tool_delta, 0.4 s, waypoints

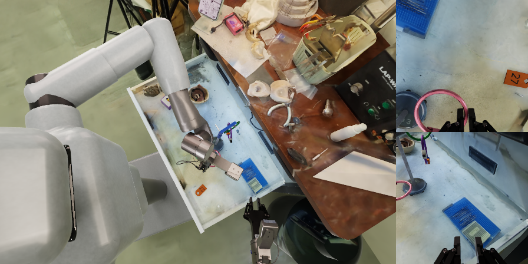R 215 815 -62, 8 50 86, 100 0 -9, 20. L 43 857 78, 15 98 -16, -51 -6 -86, 6. Camera 924, 0 97 25, 100 0 0

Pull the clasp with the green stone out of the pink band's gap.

R500500500500500500501 L490482462496517452494
